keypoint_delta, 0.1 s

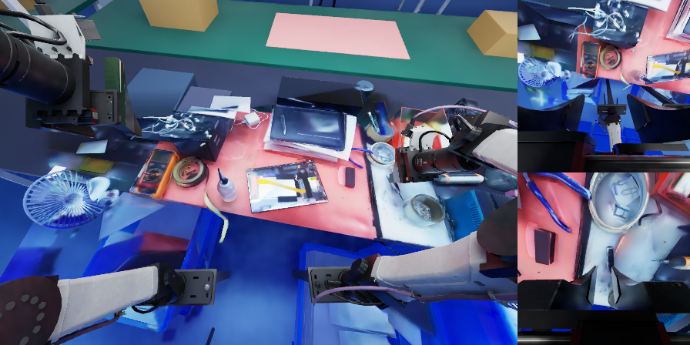R 436 493 247, -1 91 41, 100 -2 8, 30. L -275 242 225, 0 89 46, 100 -1 2, 87. Camera 542, -1 88 48, 100 1 0

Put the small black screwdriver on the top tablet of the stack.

R522498504483502489491504497 L500500500
